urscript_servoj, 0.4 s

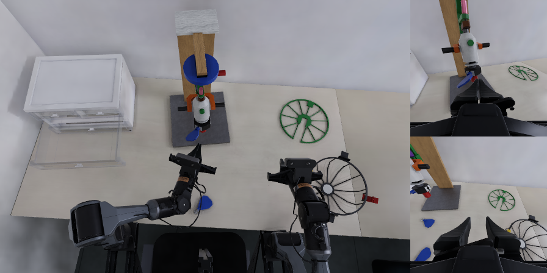R joints -4 43 -43 1 43 -2, 243 -278 282, 78 4 -62, 8 -100 3, 31. L joints -73 90 -43 -76 -56 49, 292 20 238, 94 -23 -23, -24 -97 -1, 0. Camera -6 -3 1088, 37 0 -93, 6 -100 2
servoj([-0.0672, 0.7564, -0.7542, 0.0159, 0.7471, -0.0300]) # right
rq_move(174) # right
servoj([-1.2692, 1.5734, -0.7572, -1.3316, -0.9744, 0.8599]) # left
rq_move(255) # left

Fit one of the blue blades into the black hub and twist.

servoj([-1.1932, 1.7015, -0.8842, -1.3258, -0.9620, 0.7305]) # left
